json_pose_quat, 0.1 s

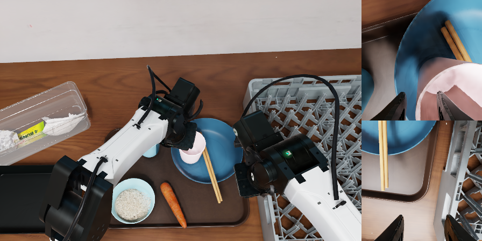R 231 -162 186, 19 1 -98, 12 -99 1, 34. L 390 -5 92, 22 -14 -96, -30 -95 7, 26. Camera 2 -7 879, 50 0 -87, -4 -100 -2
{"right": {"position": [0.231, -0.162, 0.186], "rotation": [0.001, -0.993, -0.060, -0.098], "gripper": 0.034}, "left": {"position": [0.390, -0.005, 0.092], "rotation": [0.056, 0.981, -0.144, 0.121], "gripper": 0.026}}

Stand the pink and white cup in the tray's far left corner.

{"left": {"position": [0.391, -0.004, 0.085], "rotation": [0.052, 0.983, -0.135, 0.113], "gripper": 0.020}}
